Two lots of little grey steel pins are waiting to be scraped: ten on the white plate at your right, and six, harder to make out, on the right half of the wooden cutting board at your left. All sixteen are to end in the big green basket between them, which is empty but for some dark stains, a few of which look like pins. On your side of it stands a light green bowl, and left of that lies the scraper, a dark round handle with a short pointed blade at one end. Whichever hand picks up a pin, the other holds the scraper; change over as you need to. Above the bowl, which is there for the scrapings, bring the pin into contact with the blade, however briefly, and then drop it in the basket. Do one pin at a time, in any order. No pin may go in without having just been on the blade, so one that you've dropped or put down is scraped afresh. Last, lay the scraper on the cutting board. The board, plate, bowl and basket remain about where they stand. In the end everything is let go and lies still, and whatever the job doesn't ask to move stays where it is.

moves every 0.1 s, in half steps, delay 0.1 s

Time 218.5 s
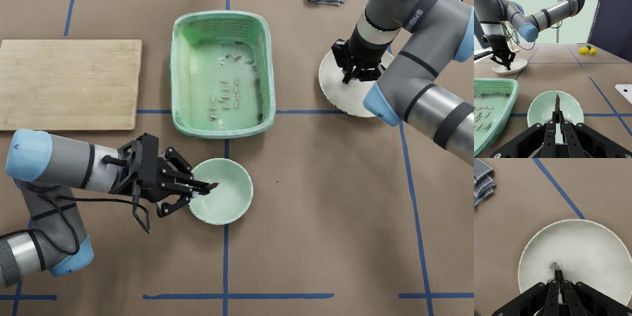C568 R573699377497600501578503437005 L494681306582558500500500400011

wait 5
R498490500
R498480498500498500496
R489458487500484502496
R484440473500468504496
R471420448503440510496
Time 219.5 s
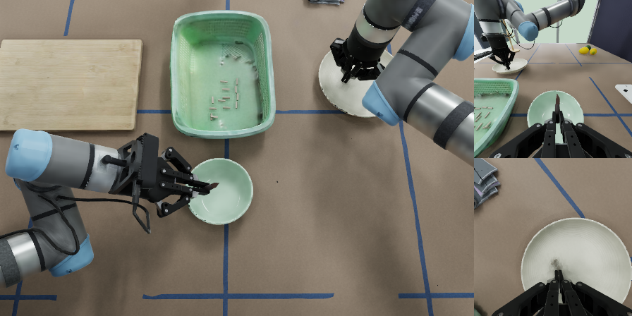C568 R572695376497600501580503440004 L494681306582558500500500400011

R458406424505414514496
R442398399509386518496
R431396380513366519496
R418406362517356521496
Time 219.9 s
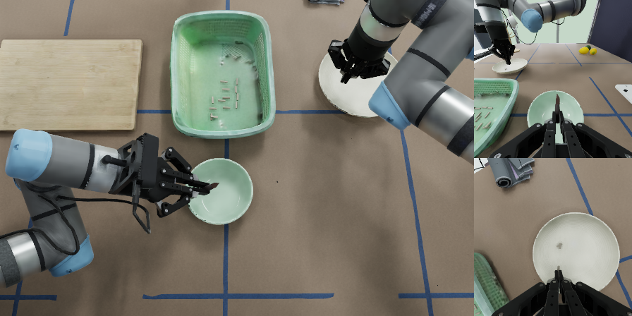C568 R567685369492600501594508467004 L494681306582558500500500400011

R410412355521350525496
R396432350528352529496
R383448344530356532496
R367470341536362536496
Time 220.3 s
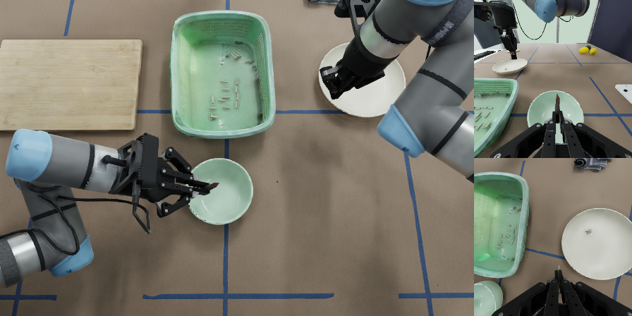C568 R555674350480598501592519535004 L494681306582558500500500400011

R357488338538368540496
R347502336544374542496
R343510336548376543496
R341514341552386543496
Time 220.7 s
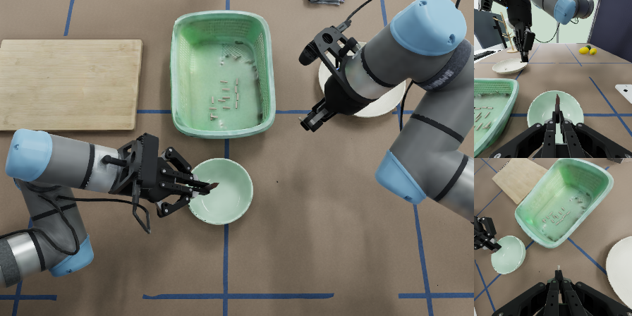C568 R537673331463593501555521581004 L494681306582558500500500400011

R341516347554392543496
R350516366548412535496
R357518384542428530496
R381518414529452520496
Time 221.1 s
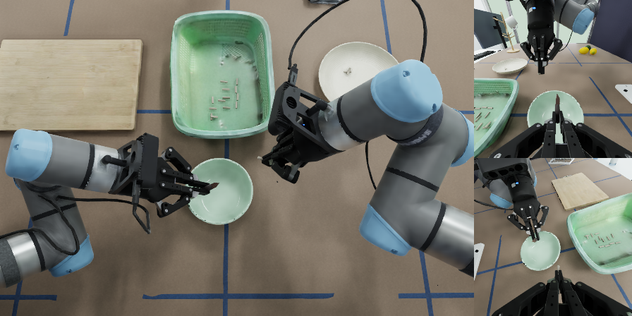C568 R518675313448585501514508599004 L494681306582558500500500400011

R397516440519470513496
R422512462510484507496
R443510477504492504496
R461506488
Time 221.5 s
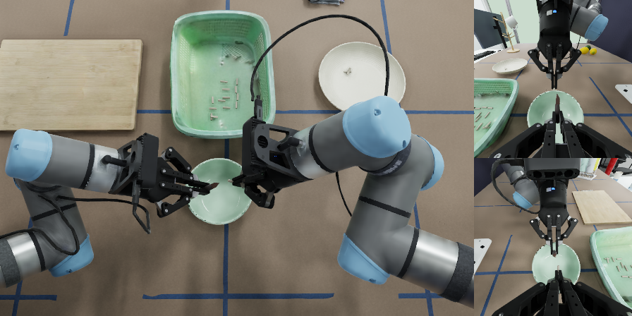C568 R506676306443582500501501600004 L494681306582558500500500400011

R476504493
R486504497
R492504498
R494502498
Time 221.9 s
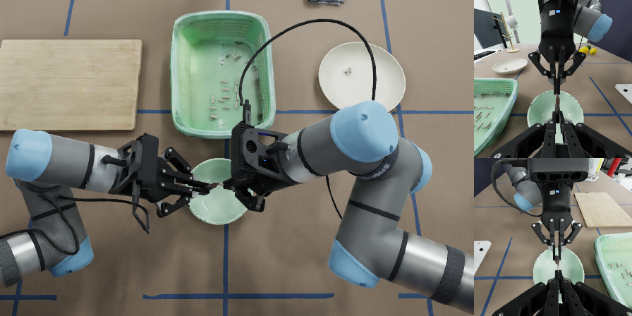C568 R504677305443582500501500600004 L494681306582558500500500400011

R496502500
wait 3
R502498502
R508496504
R515490523
R522482541500500498497
R525472581502500492497
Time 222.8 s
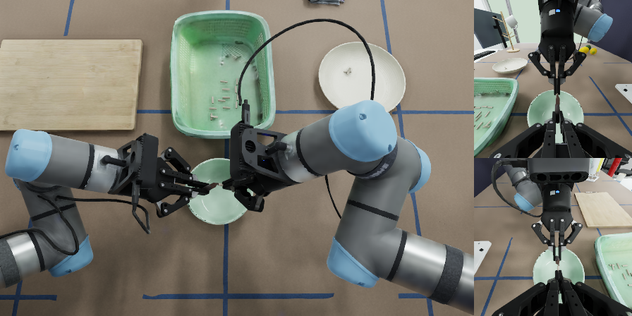C568 R504676306443582500500501600004 L494681306582558500500500400011

R524464613501500488497
R518458647501500484497
R514454672501500480497
R508472682501500474497
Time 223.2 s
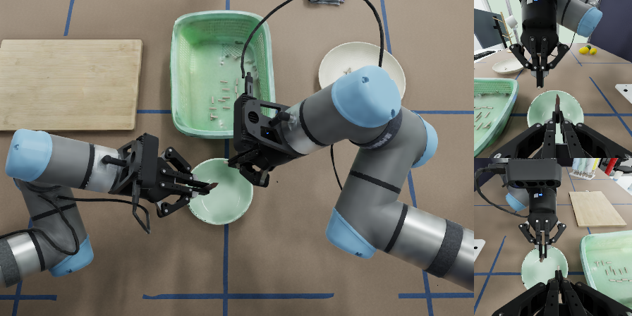C568 R507672320447585500500500600004 L494681306582558500500500400011

R502490684500500470497
R496526675500500464497
R491556665500500458497
R490574647500500458497
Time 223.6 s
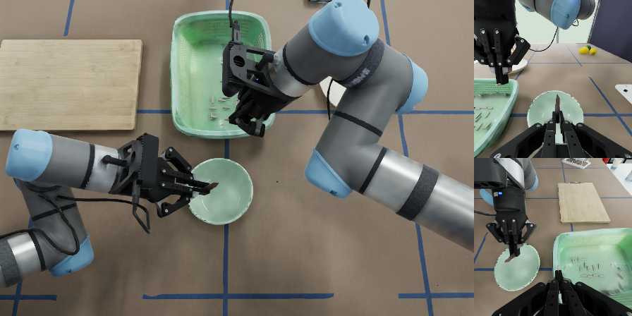C568 R506672341459591500500500600004 L494681306582557500500500400011

R489584631500500458497
R492572605500500466497
R494560580498500472497
R497540554499500482497
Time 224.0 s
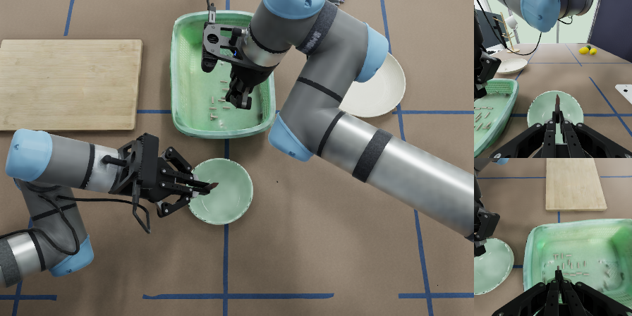C568 R505682356474597500500500600004 L494681306582557500500500400011

R500524534499502488497
R501512520500502494497
R503506512
R502502508
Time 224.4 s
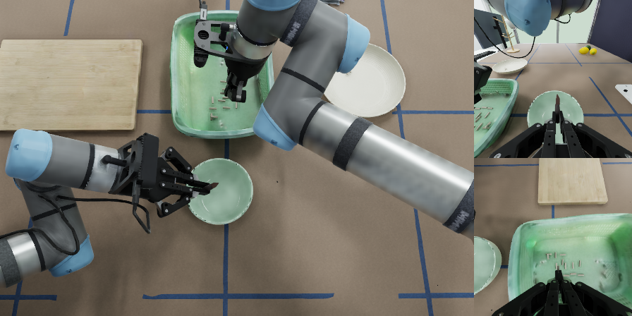C568 R504685359479598500500500600004 L494681306582557500500500400011

R502500506
R502500506
R502500506
R502500504
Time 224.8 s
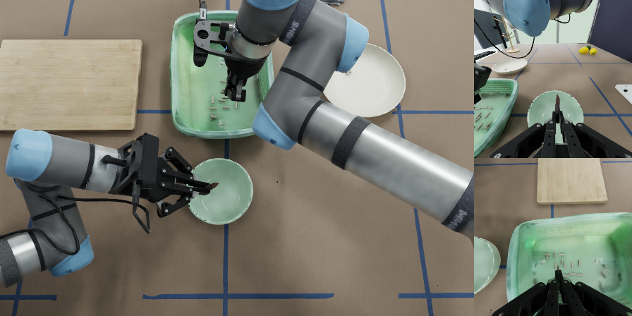C568 R504685360479598500501500600004 L494681306582557500500500400011

hold
R502498502500500500523
R502498502500500500523
R508486504500500500523
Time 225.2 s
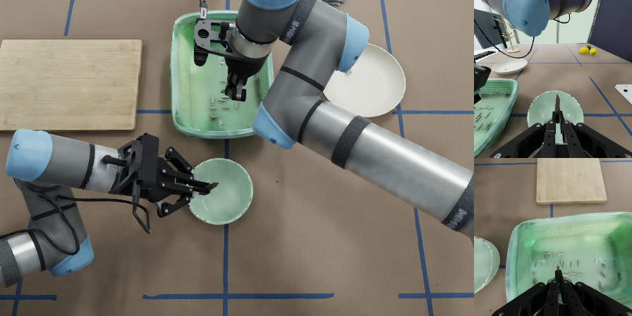C568 R505685360479598500501500600004 L494681306582557500500500400011

R514476505500500498523
R533448508500504496513
R551426513500506494500
R581412522497510490500
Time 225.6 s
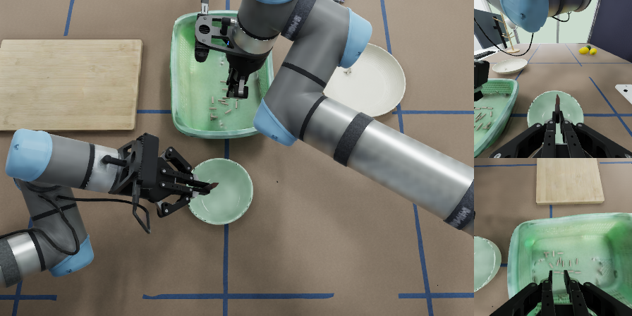C568 R507681361480598500502500600027 L494681306582557500500500400011

R606402528497514488500
R638420538497518484500
R661438545497522482500
R683464550497526478500
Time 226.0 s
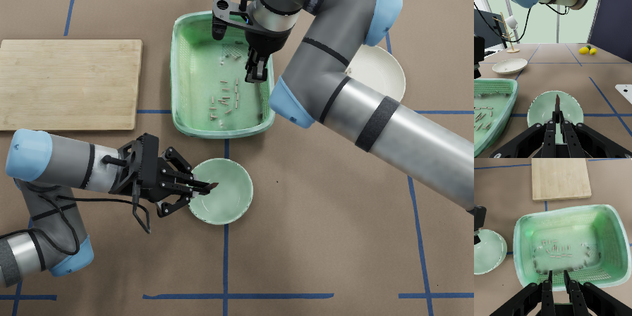C568 R520670365486599500508501600027 L494681306582557500500500400011

R697484553497528478500
R701506555497528478500
R703524555499528480500
R695550555499526484500
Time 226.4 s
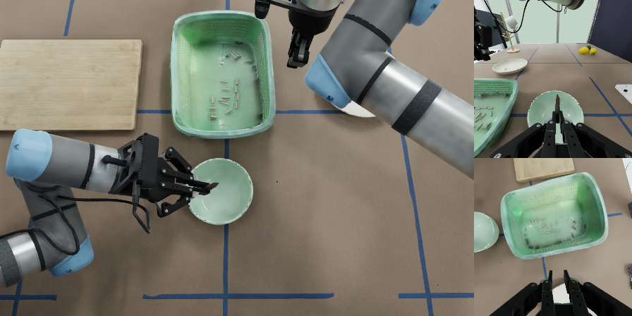C568 R542669371495600500519501598027 L494681306582558500500500400011

R689572554501526488500
R675596548502524494500
R661612545504522498500
R632612535504518500500
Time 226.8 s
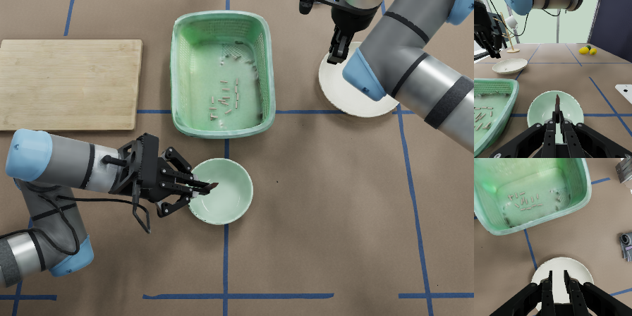C568 R564678378499600501529500596027 L494681306582558500500500400011

R608608528504516500500
R575588518502510500500
R549570511502506500500
R528546506
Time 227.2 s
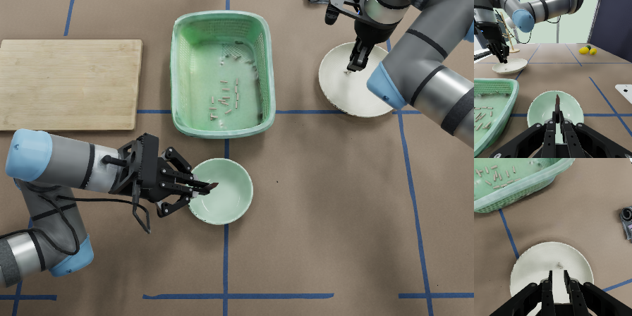C568 R576690381499600502535498594027 L494681306582558500500500400011

R516530501
R508518498
R504512496
R502508496
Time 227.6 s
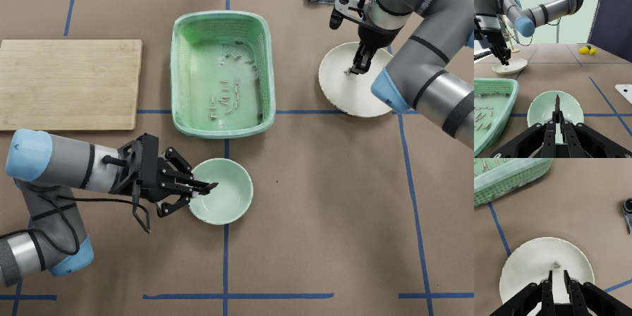C568 R577692382499600503535498593027 L494681306582558500500500400011

R502506496
R502506496
R502504496
R502504496
R500504496
hold
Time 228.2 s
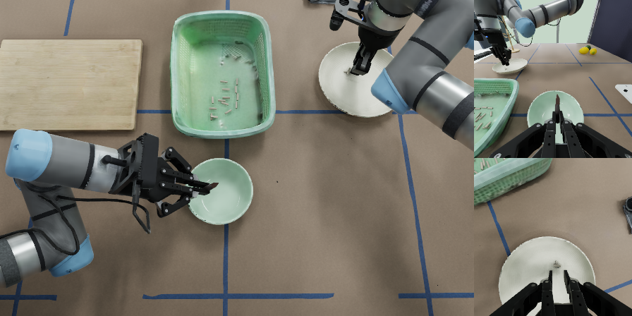C568 R577693381499600503535498593027 L494681306582558500500500400011

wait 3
R500502500500504500500
R498506500500506500500
R496510500498510500500
R494516502498514502500
R492518502498514502500
R490520503500514502500
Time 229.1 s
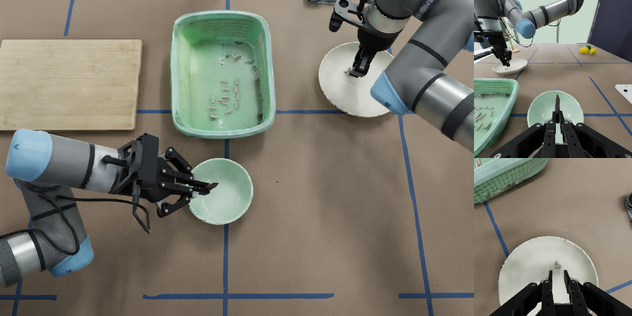C568 R577695381499600502540498592027 L494681306582558500500500400011

R492518502500510500500
R492514502500508500500
R494510502
R494506502
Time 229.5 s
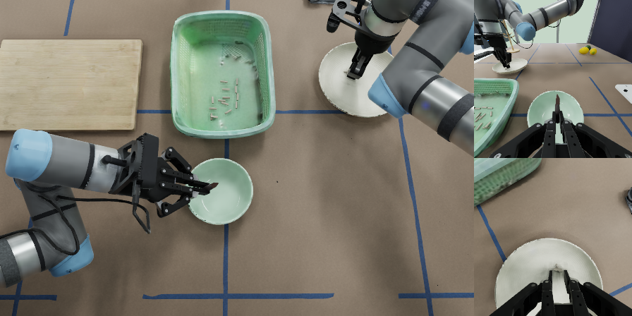C568 R577697381499600502544499590027 L494681306582558500500500400011

R496502502500500500474
R496500502500500500474
R496500502500500500474
R496498502
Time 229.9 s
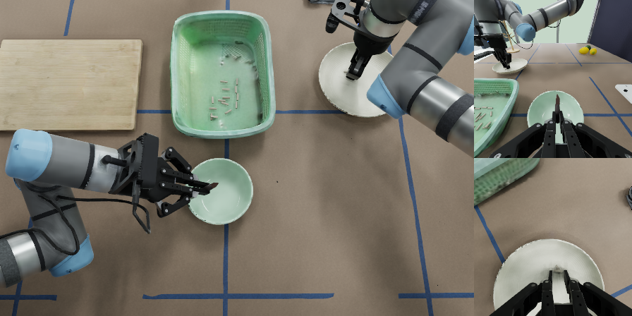C568 R577698381499600502544499590016 L494681306582558500500500400011

R496498502500500500484
R496498502500500500484
R498498500500500500484
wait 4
R498488500
R498478498
R489456485500496504490
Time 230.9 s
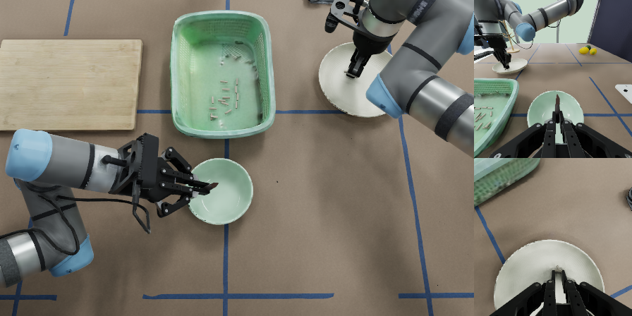C568 R576697381499600502544499590016 L494681306582558500500500400011

R480436469500492506490
R463414438501486512490
R447400411501480516490
R427394380501474520490
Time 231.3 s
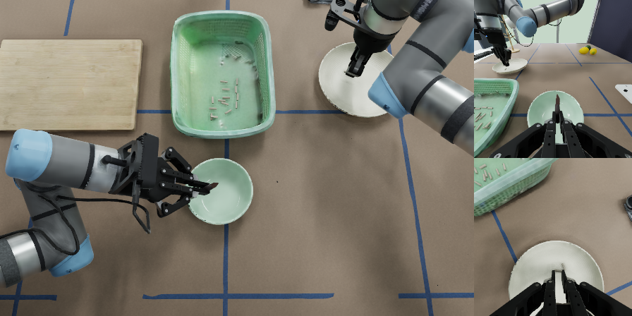C568 R573689376496600502541500591016 L494681306582558500500500400011

R412392357503470524490
R397404341504468528490
R387414334504468530490
R375436333504470534490
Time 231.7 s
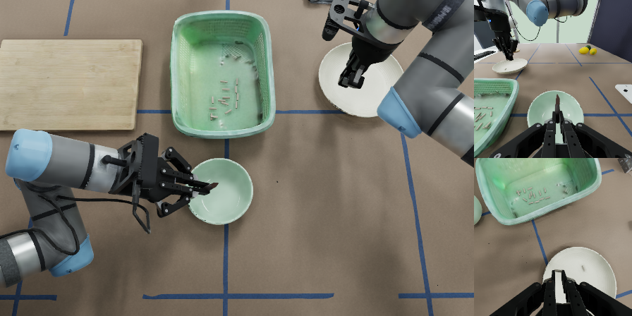C568 R562677360486599502529502596016 L494681306582558500500500400011

R363454333504470536490
R351474336506472540490
R343490336506474542490
R339498337506476544490
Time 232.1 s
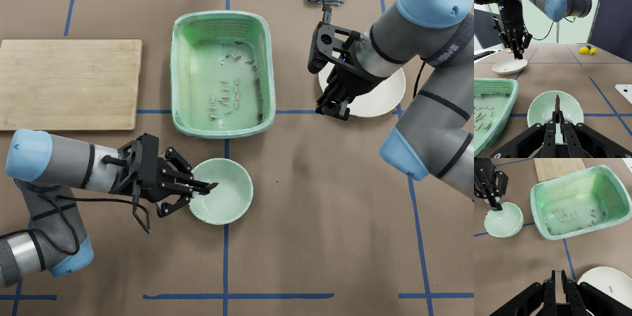C568 R545672340471596501517504599016 L494681306582558500500500400011

R337504339506476544490
R337506343508478544490
R337508349508480542490
R346512368508484536490
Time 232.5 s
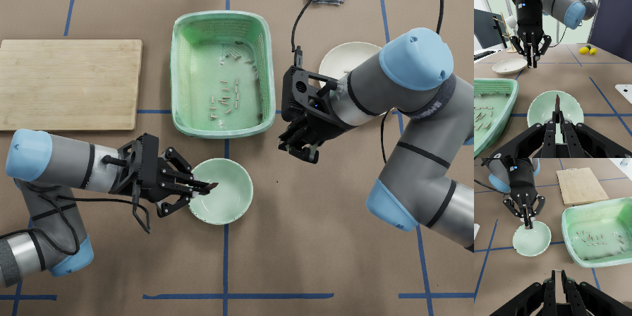C568 R528673323456590501508503600016 L494681306582558500500500400011

R355514386506486530490
R377514417505492520490
R395514442503494512490
R420510464502498508490
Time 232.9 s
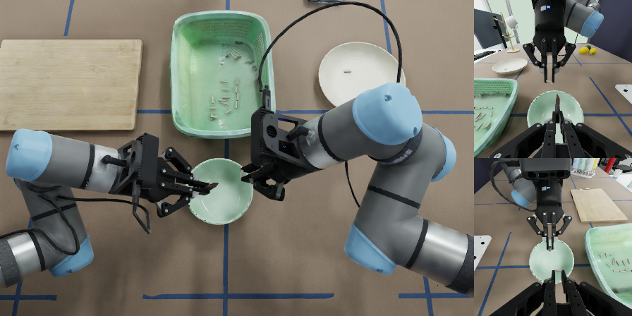C568 R509675308444583500501500600016 L494681306582558500500500400011

R441508479
R459504490
R474502495
R484500499
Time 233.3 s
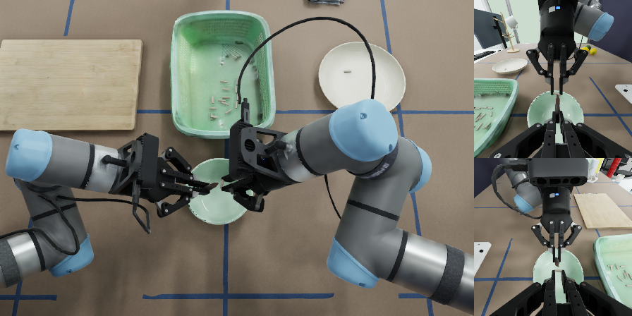C568 R502676305443582501501500600016 L494681306582558500500500400011

R490500499
R494500500
R494500500
R496500500
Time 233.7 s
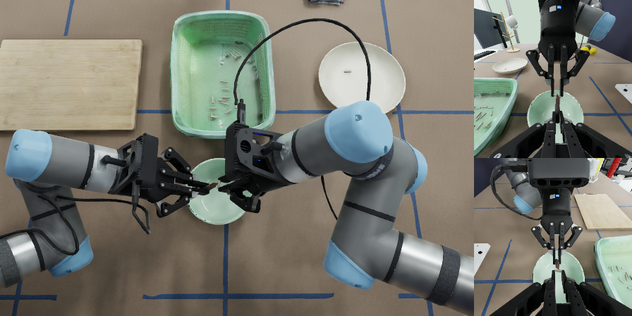C568 R502676305443582501501500600016 L494681306582558500500500400011

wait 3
R502496502
R508494506
R518486529500498498490
R525480553500498496490
R532468600499500490490
R534458638499500486490
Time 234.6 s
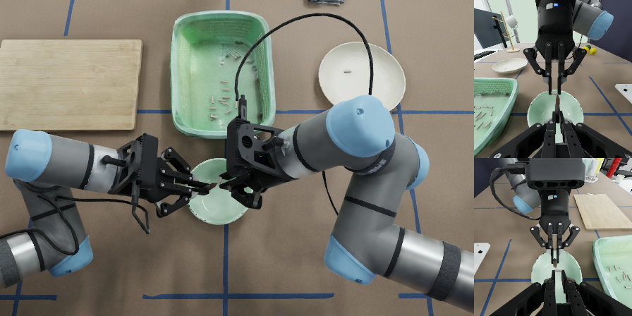C568 R503674309444583500500500600016 L494681306582558500500500400011

R531464671499500478490
R529470693501500474490
R527502693500500464490
R526532689500500458490
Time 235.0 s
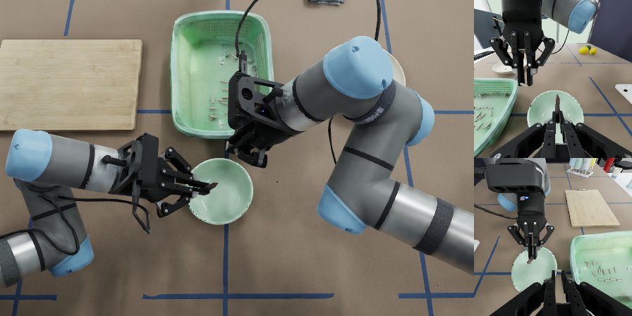C568 R506671326450587500500500600016 L494681306582558500500500400011

R525562665499500454490
R524584643499500452490
R520580611500500458490
R517570585500500464490
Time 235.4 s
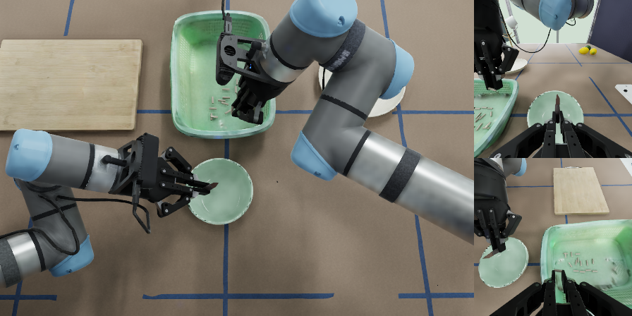C568 R508677346467594500500500600016 L494681306582557500500500400011

R513548555501500476490
R510528536499500486490
R507514522500500492490
R505506512
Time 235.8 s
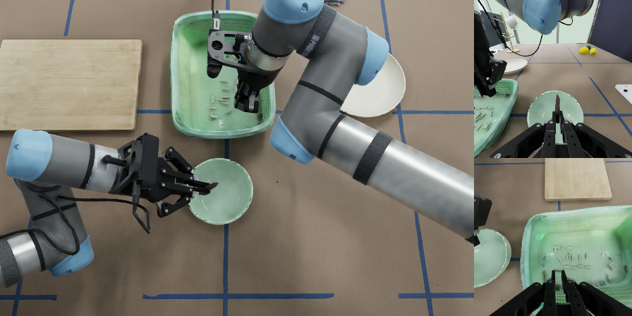C568 R510685354478598500500500600016 L494681306582558500500500400011

R504502508
R504500506
R504498506
R504498506
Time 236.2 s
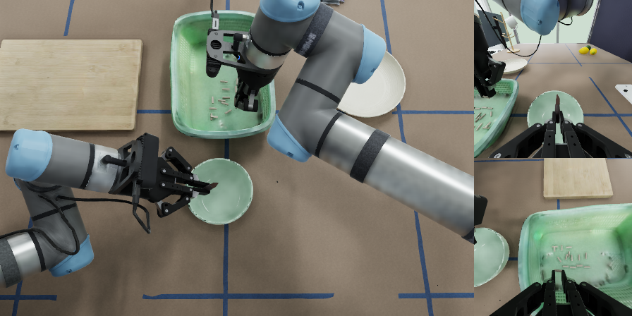C568 R510685354479598499500501600016 L494681306582558500500500400011

R502498506
R502498504
hold
hold
hold
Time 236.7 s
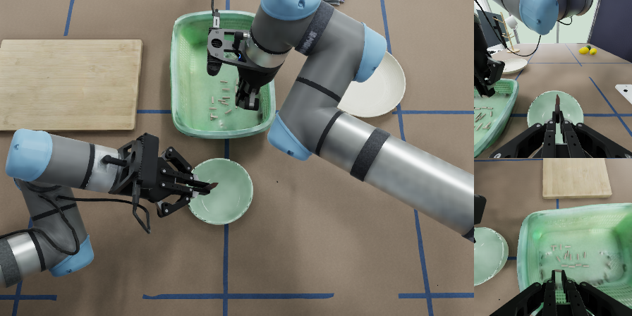C568 R510685355479598500500500600016 L494681306582558500500500400011

R500500500500500500514
R500500500500500500510
R508488504500500500510
R514474505500500498510
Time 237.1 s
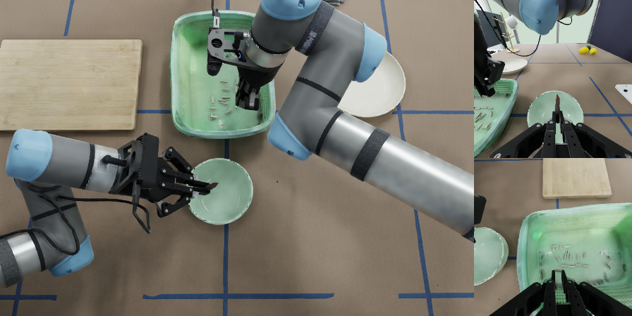C568 R510685355479598500500500600018 L494681306582558500500500400011

R535444514500500496507
R557422521500500492500
R592408535499500488500
R621404545501500484500
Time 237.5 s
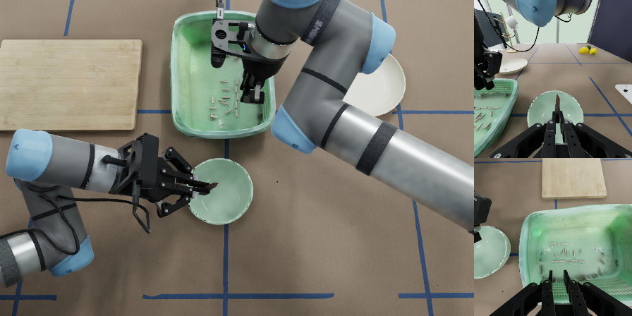C568 R514679356481598500500500600026 L494681306582558500500500400011

R656424559501500480500
R680446570501500478500
R699476577501500476500
R711502580501500476500
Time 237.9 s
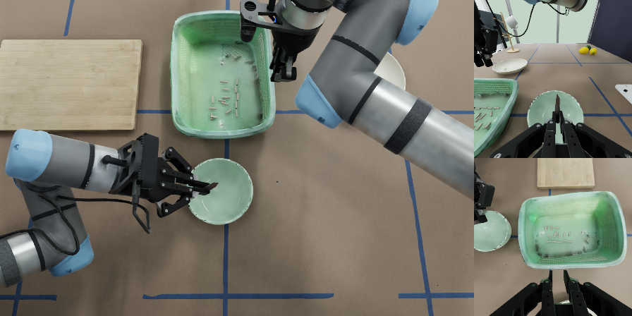C568 R530669363488599500500500600026 L494681306582558500500500400011

R709534581501500480491
R707560581501500484491
R692594573503502488491
R676618568504500494490
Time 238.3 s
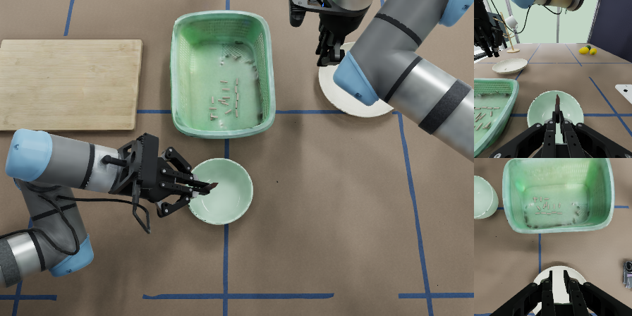C568 R558673374498600500500500600019 L494681306582558500500500400011

R645624556
R619624546
R584602529
R555580519
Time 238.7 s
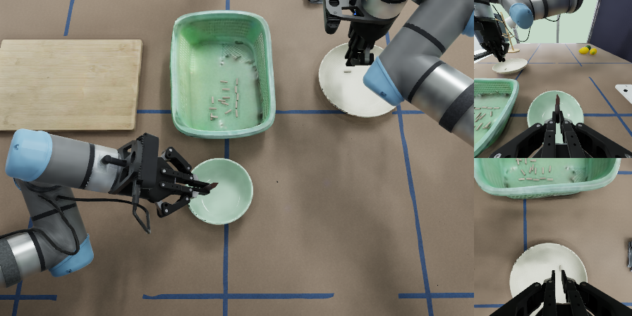C568 R574687381499600502500498600016 L494681306582558500500500400011

R533554510
R516532505
R506518502
R500510498
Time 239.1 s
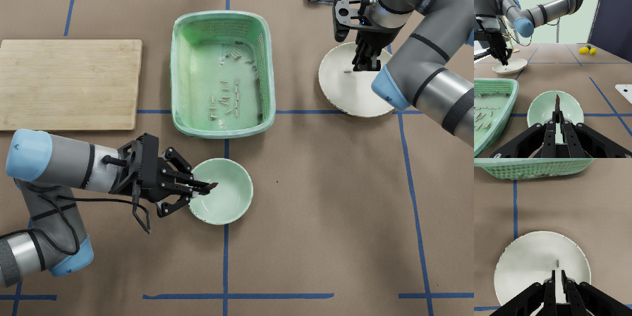C568 R578693383499600502500498600016 L494681306582558500500500400011

R498506496
R498504496
R498504496
R498504496
R498504496
R498504496
R498504498
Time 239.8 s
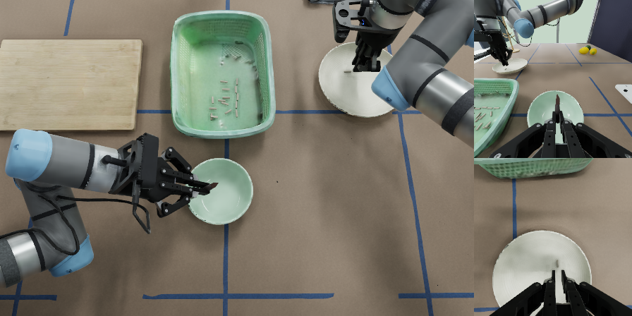C568 R578694383499600502500498600016 L494681306582558500500500400011

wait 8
R498500500502500500500
R496502502
R494508502
R492514502
